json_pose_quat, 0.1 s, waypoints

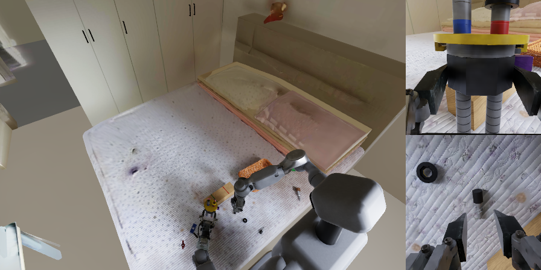R 429 -42 87, 4 -3 -100, 70 71 1, 33. L 508 125 137, 68 -73 3, -73 -68 -4, 64. Camera 41 520 1495, 56 -40 -73, -58 -81 0
{"right": {"position": [0.429, -0.042, 0.087], "rotation": [0.026, 0.380, 0.925, -0.008], "gripper": 0.033}, "left": {"position": [0.508, 0.125, 0.137], "rotation": [0.273, 0.632, -0.292, 0.664], "gripper": 0.064}}

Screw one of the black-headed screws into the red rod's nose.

{"right": {"position": [0.429, -0.038, 0.073], "rotation": [0.023, 0.382, 0.924, -0.009], "gripper": 0.032}, "left": {"position": [0.511, 0.131, 0.136], "rotation": [0.271, 0.635, -0.294, 0.661], "gripper": 0.045}}
